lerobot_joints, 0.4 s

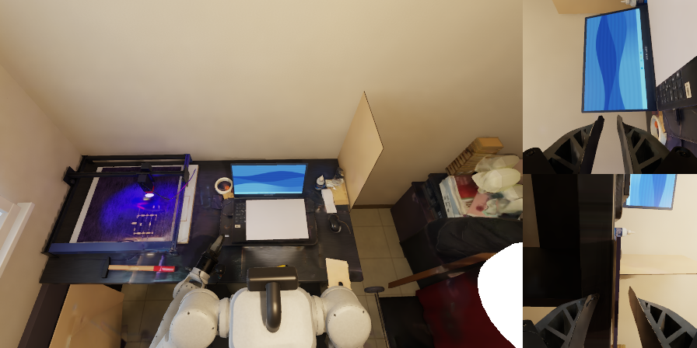R joints -142 -85 106 -78 -86 -14 -63, 160 -330 0, 100 -5 1, -1 1 100, 35. L joints 140 -55 -94 -120 67 -10 23, 336 181 167, 89 -45 0, 1 0 -100, 18. Camera -82 31 1292, 55 -2 -84, -2 -100 0
{"right_j1.pos": -142.2, "right_j2.pos": -84.6, "right_j3.pos": 106.4, "right_j4.pos": -78.2, "right_j5.pos": -86.2, "right_j6.pos": -14.3, "right_j7.pos": -63.2, "right_grip.pos": 42, "left_j1.pos": 140.4, "left_j2.pos": -54.9, "left_j3.pos": -93.7, "left_j4.pos": -120.3, "left_j5.pos": 67.4, "left_j6.pos": -10.4, "left_j7.pos": 23.0, "left_grip.pos": 22}

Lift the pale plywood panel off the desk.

{"right_j1.pos": -142.1, "right_j2.pos": -84.5, "right_j3.pos": 106.4, "right_j4.pos": -78.2, "right_j5.pos": -86.1, "right_j6.pos": -14.3, "right_j7.pos": -63.3, "right_grip.pos": 0, "left_j1.pos": 140.8, "left_j2.pos": -54.8, "left_j3.pos": -93.9, "left_j4.pos": -120.6, "left_j5.pos": 67.1, "left_j6.pos": -10.4, "left_j7.pos": 22.5, "left_grip.pos": 42}
